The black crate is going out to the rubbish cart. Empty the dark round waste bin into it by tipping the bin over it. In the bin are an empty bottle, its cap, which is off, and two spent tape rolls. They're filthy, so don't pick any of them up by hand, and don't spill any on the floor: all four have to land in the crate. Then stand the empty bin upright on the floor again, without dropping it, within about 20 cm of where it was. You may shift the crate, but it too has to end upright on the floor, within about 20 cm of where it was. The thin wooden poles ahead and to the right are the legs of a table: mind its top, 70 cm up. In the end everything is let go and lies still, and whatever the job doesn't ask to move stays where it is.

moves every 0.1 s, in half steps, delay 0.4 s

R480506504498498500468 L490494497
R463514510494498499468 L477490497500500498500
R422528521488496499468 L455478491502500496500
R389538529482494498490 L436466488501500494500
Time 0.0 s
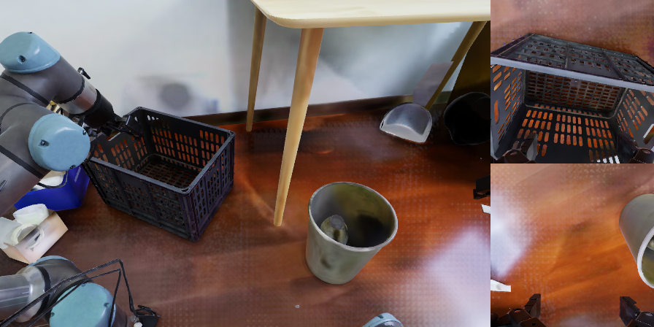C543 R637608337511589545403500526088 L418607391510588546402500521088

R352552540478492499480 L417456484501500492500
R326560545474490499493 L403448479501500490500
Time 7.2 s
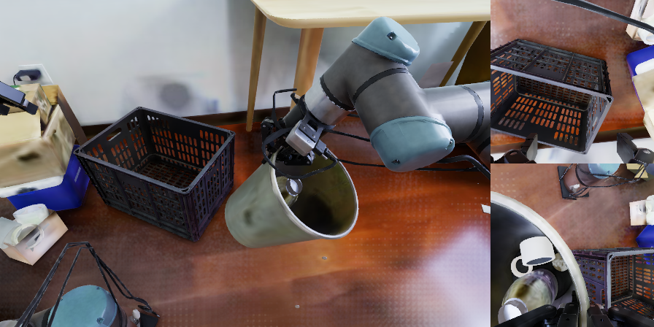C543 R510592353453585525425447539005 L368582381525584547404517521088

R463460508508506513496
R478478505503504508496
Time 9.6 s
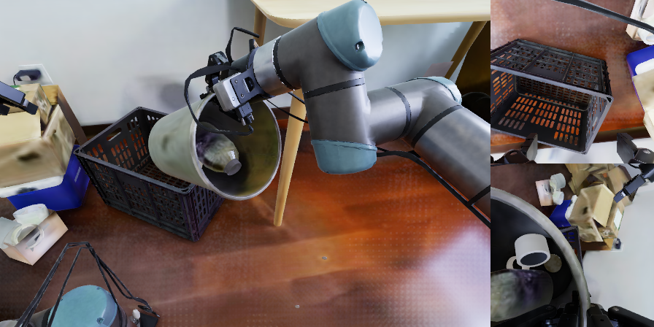C543 R478562368435551556461414533005 L368582381525584547404517521088

R358562662516516516496
R364568659516514514496
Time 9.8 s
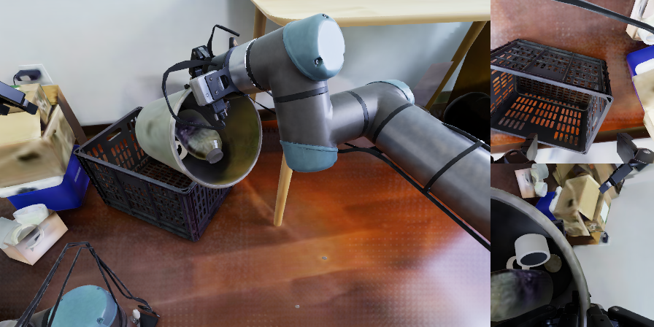C543 R469561376435545561467410530005 L368582381525584547404517521088

R377568648518512516496
R389564636520510520496
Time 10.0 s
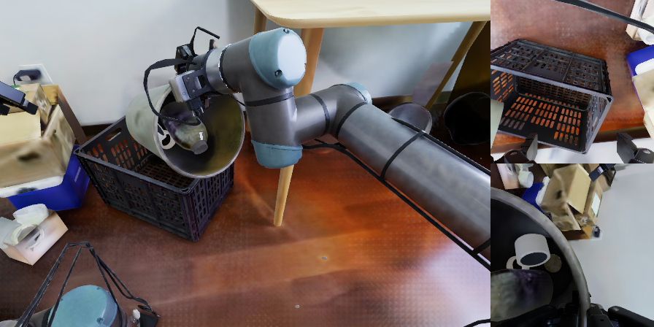C543 R459563386436540566472408528005 L368582381525584547404517521088

R407552614527508523496
R421542596531506526496
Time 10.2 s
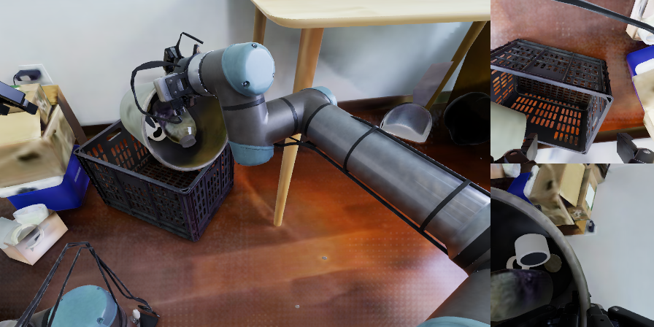C543 R450566396437535569476406526005 L368582381525584547404517521088

R442530571534504528496
R458520549536502530496
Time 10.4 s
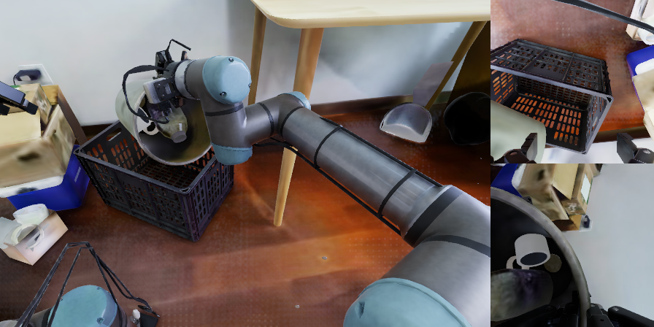C543 R443571405438531572479405523005 L368582381525584547404517521088

R479512525536502532496
R497504504538500532496
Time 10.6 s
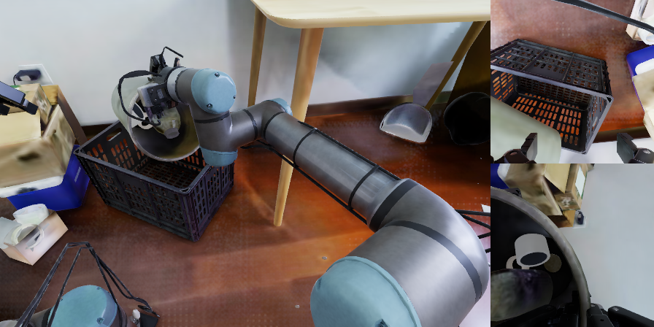C543 R437574413438524574484403519005 L368582381525584547404517521088

R512496486538500532496
R523490473538500532496
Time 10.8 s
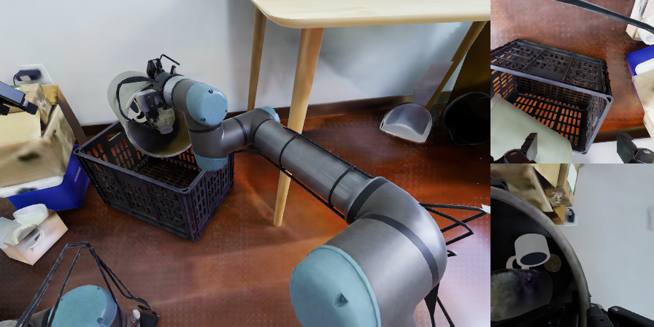C543 R433576418437516576490401512005 L368582381525584547404517521088

R533482460538500532496
R542474451536500532496
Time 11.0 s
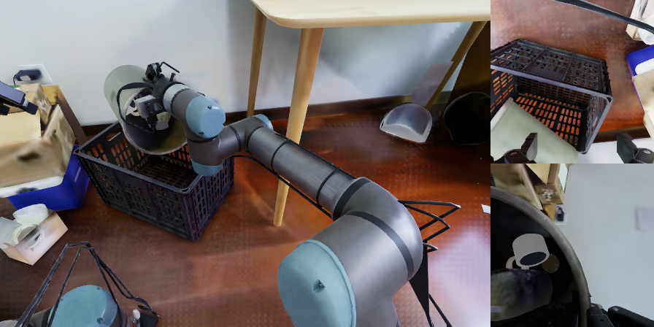C543 R431577420437506577496400504005 L368582381525584547404517521088

R550470444536500532496
R555468439536500530496
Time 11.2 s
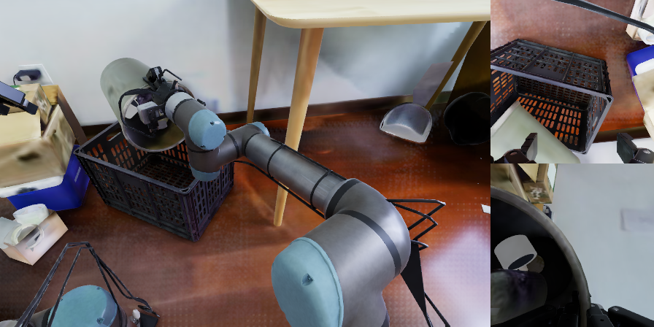C543 R431577419437495577503400496005 L368582381525584547404517521088

R555472439534502528496
R553476441531502526496
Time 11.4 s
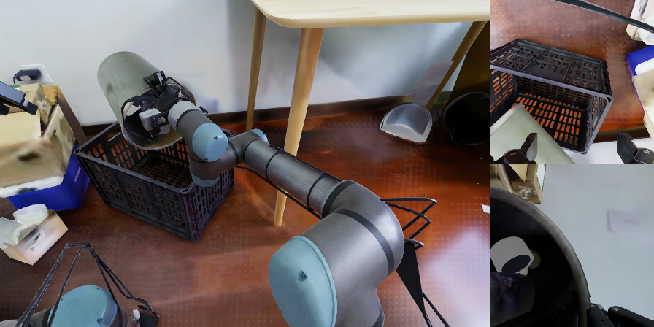C543 R433576417437485576510401488005 L368582381525584547404517521088

R545484452525502521496
R534490464520500518496
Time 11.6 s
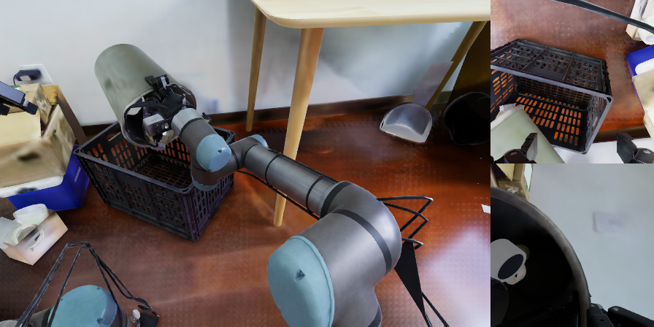C543 R435574413438475575516403481005 L368582381525584547404517521088

R523496477513500510496
R515500488507500507496
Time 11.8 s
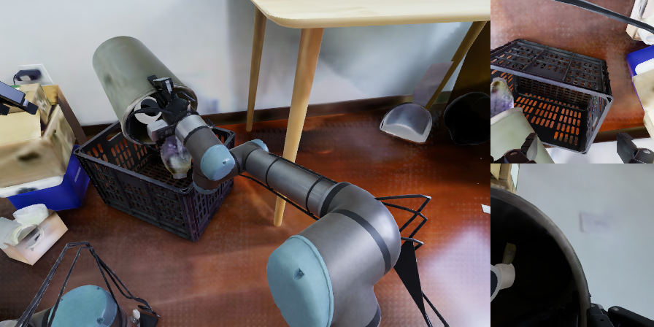C543 R438572410440466572522406474005 L368582381525584547404517521088

R509502495
R506504499
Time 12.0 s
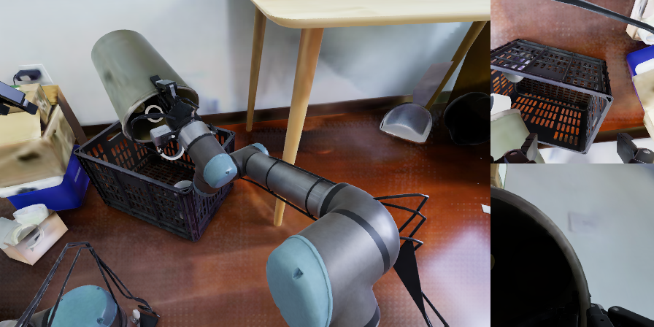C543 R441570406442458570526409468005 L368582381525584547404517521088

R504504502
R502504502
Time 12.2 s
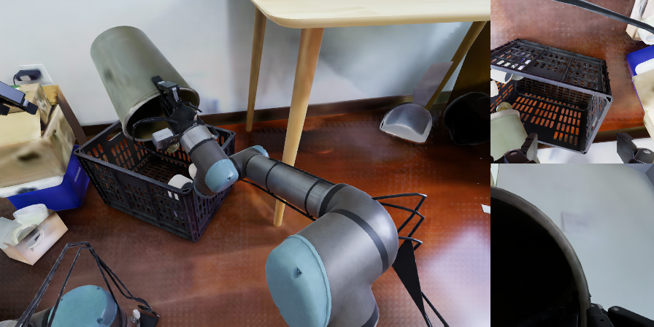C543 R443570404443455569529411465005 L368582381525584547404517521088

R502504502
hold
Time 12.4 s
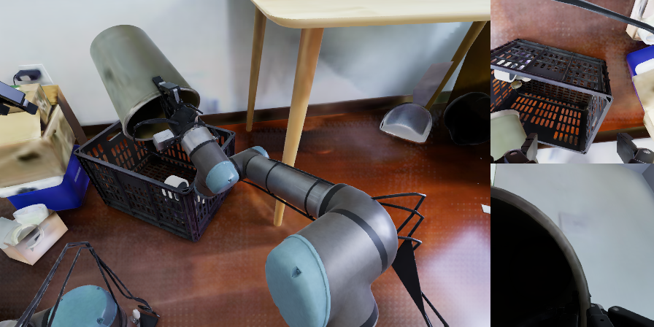C543 R443569404444453568530412464005 L368582381525584547404517521088

hold
hold
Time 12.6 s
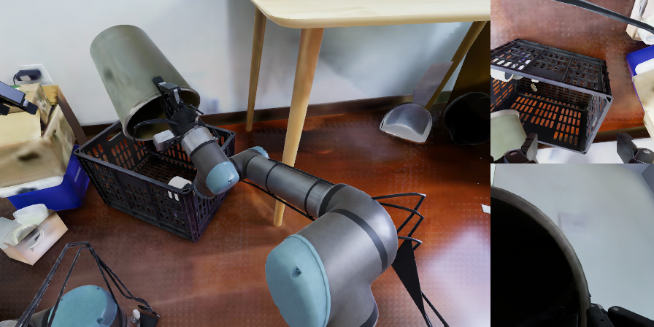C543 R443570404444453568530412464005 L368582381525584547404517521088

hold
hold
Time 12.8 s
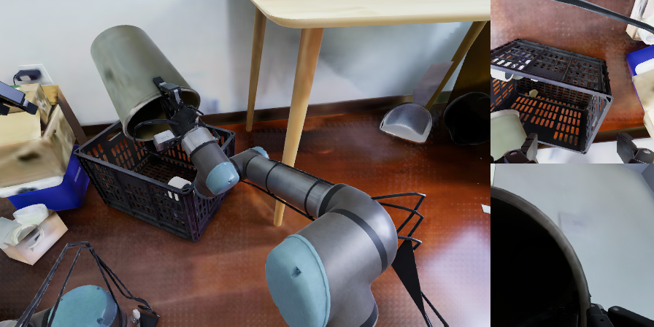C543 R443570404444453568530412464005 L368582381525584547404517521088

hold
hold
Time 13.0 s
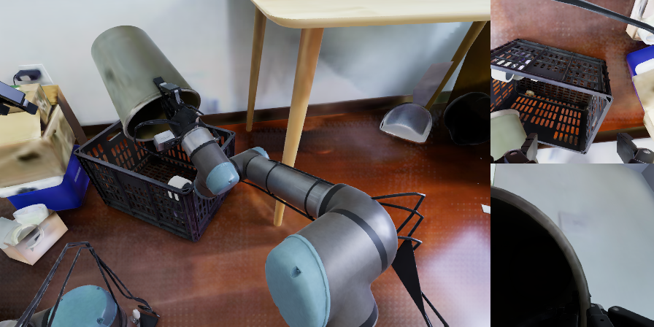C543 R444570404444453568530412464005 L368582381525584547404517521088

hold
hold
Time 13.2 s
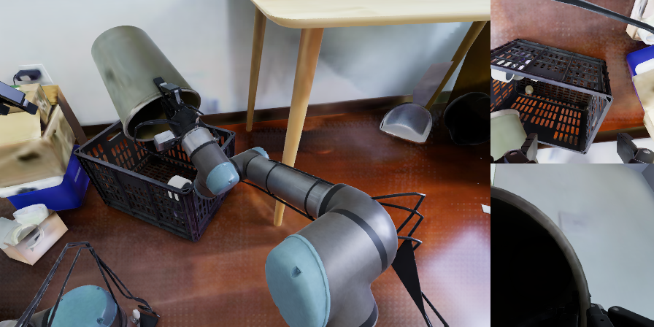C543 R444570404444453569530412464005 L368582381525584547404517521088

hold
hold
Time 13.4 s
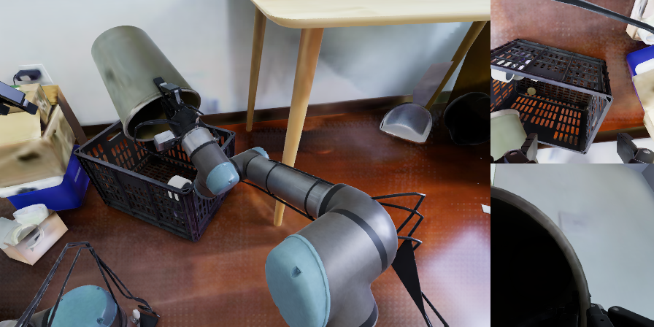C543 R444570404444453569530412464005 L368582381525584547404517521088

hold
hold
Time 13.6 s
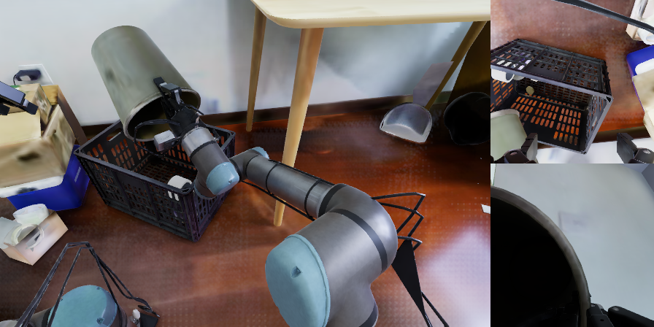C543 R444570404444453569530412464005 L368582381525584547404517521088

hold
hold
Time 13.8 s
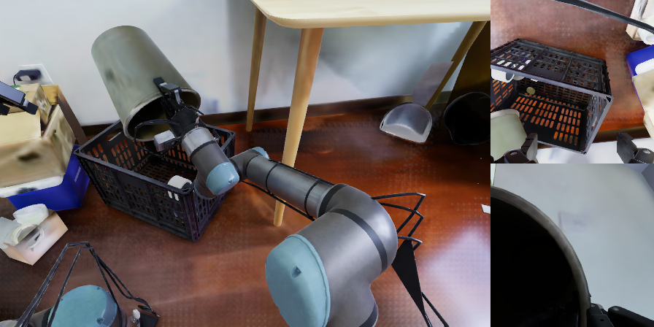C543 R444570404444453569530412464005 L368582381525584547404517521088

hold
hold
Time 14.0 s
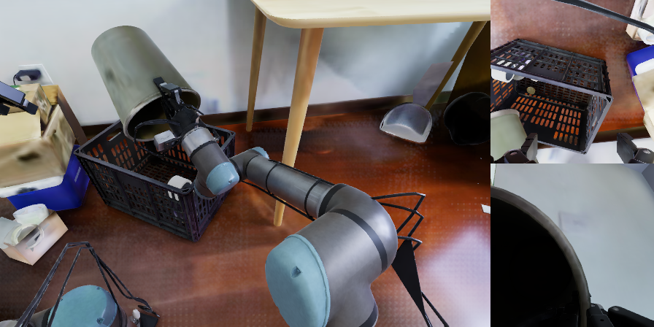C543 R444570404444453569530412464005 L368582381525584547404517521088

hold
hold
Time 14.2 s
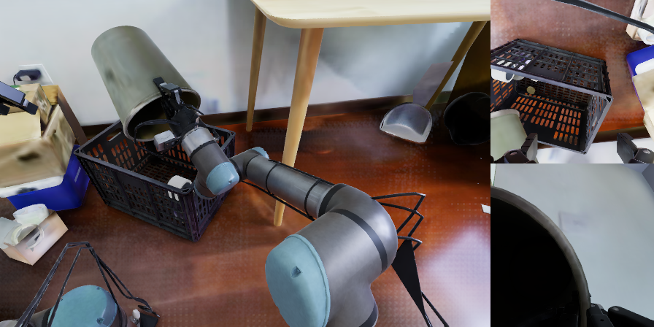C543 R444570404444453569530412464005 L368582381525584547404517521088

R505494495493500495496
R509490489486498488496
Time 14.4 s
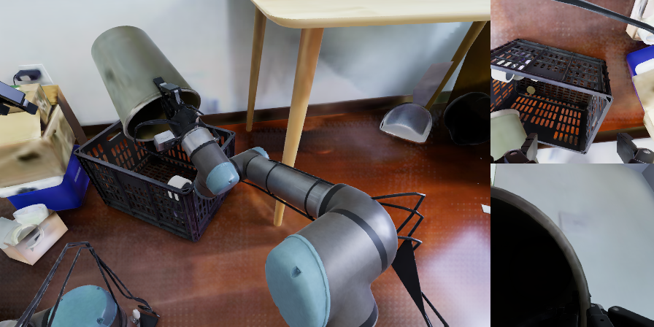C543 R443570404444453569530412464005 L368582381525584547404517521088

R519482476473496475496
R530472462462494466496
R546468444450492456496
R558464429443490448496
R581462402439488445496
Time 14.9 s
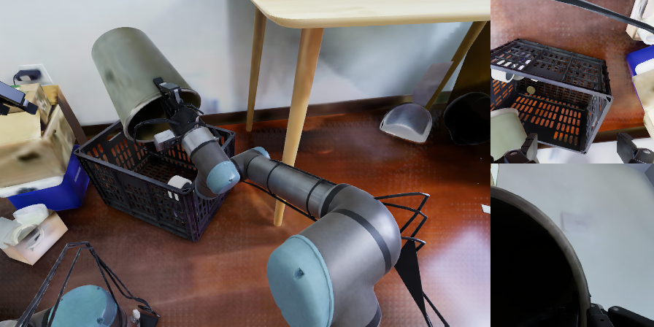C543 R444570404443456569528410467005 L368582381525584547404517521088

R602462379437486441496
R626466356436484439495
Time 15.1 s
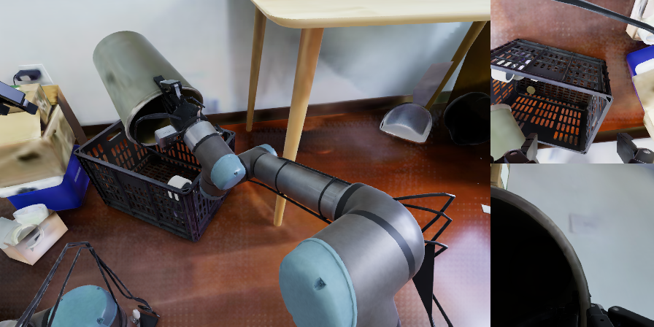C543 R445568402439465572522406474005 L368582381525584547404517521088

R646472339436482439496
R659490334438480439496
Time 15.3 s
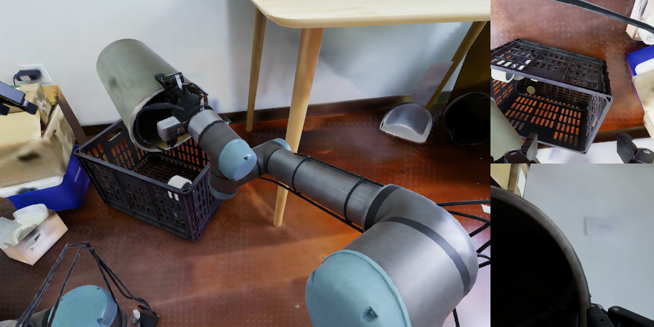C543 R448565398435480574513402485005 L368582381525584547404517521088

R668506335440478439496
R667534347442476436496
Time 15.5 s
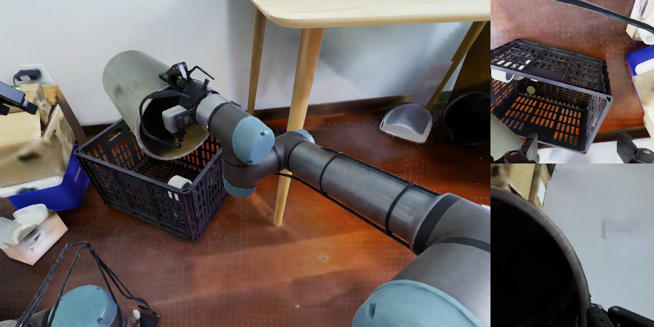C543 R453563392432498573501400498005 L368582381525584547404517521088

R665558361444474436496
R661590382448472436495
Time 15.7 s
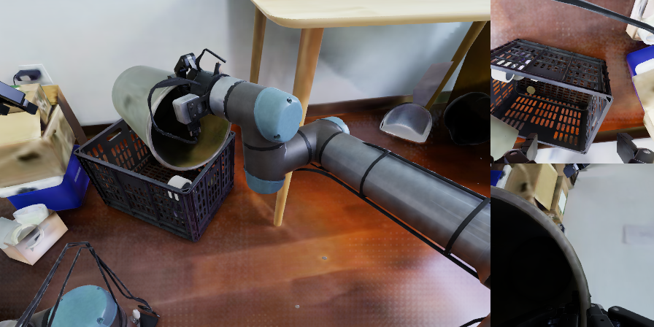C543 R461560383430517570487401511005 L368582381525584547404517521088

R659612396452470437495
R657640415456468439495
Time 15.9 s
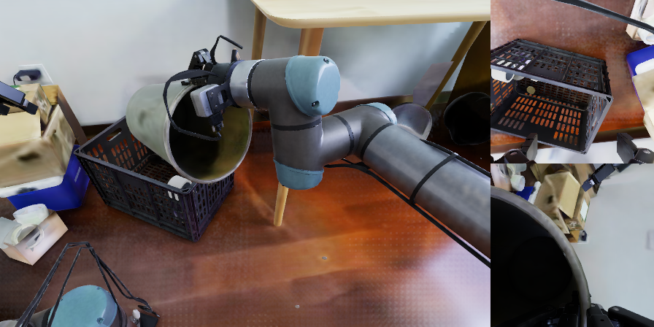C543 R471560374431535563474406522005 L368582381525584547404517521088

R657660429461466442496
R653678445463464442496
